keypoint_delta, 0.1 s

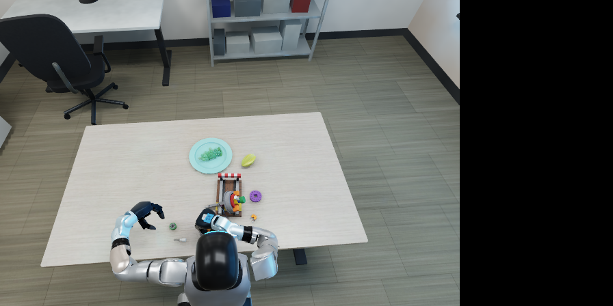R -106 1129 347, -4 86 -50, -95 11 28, 10, tips -53 74 111, -48 90 118, -62 49 36. L -322 1068 371, 49 81 -30, 50 2 86, 42, tips 4 56 125, 4 106 131, 42 42 54. Camera 1215, -1 83 56, 100 1 0

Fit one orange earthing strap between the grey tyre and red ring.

R501500499487503504507500499t500500500i500500500 L500500500503499506496499495t500501500i500500500
